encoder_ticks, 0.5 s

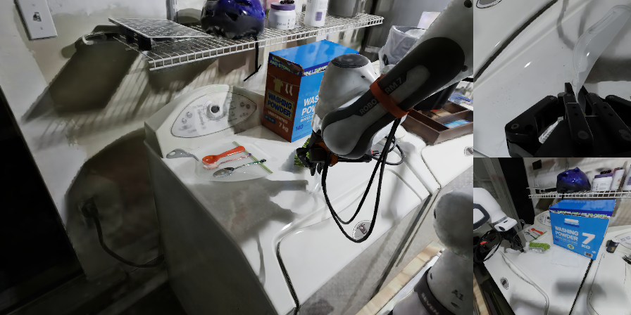R joints -25 -18 20 -163 -9 158 39, 399 -56 45, 15 -16 -97, 56 83 -5, 9. Camera 5 511 539, 66 -48 -57, -57 -82 3
1769,1844,2279,188,1942,3841,2488,9

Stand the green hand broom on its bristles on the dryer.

1841,1831,2384,369,1892,3469,2442,0
